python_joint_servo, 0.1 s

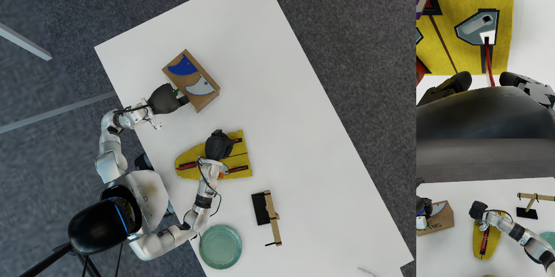R joints -45 -12 51 20 -92 -9 6, 378 56 68, 56 -10 -82, 20 98 1, 35, tips -24 60 122, -25 110 123, -53 48 55. L joints 0 50 20 -43 49 18 -53, 266 255 196, 29 -7 -96, 94 -19 29, 0, tips 20 79 117, 25 96 115, 58 47 55. Camera 298 64 1049, 2 4 -100, 92 -40 0
right.servo_j([-0.783, -0.205, 0.893, 0.346, -1.614, -0.160, 0.103])
right.gripper.move(0.035)
right.move_thumb(-0.024, 0.060, 0.122)
right.move_index(-0.025, 0.110, 0.123)
right.move_middle(-0.053, 0.048, 0.055)
left.servo_j([0.002, 0.870, 0.356, -0.757, 0.858, 0.315, -0.933])
left.gripper.move(0.000)
left.move_thumb(0.020, 0.079, 0.117)
left.move_index(0.025, 0.096, 0.115)
left.move_middle(0.058, 0.047, 0.055)

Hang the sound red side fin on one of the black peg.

right.servo_j([-0.783, -0.204, 0.893, 0.348, -1.614, -0.160, 0.102])
right.gripper.move(0.000)
right.move_thumb(-0.021, 0.074, 0.119)
right.move_index(-0.021, 0.098, 0.120)
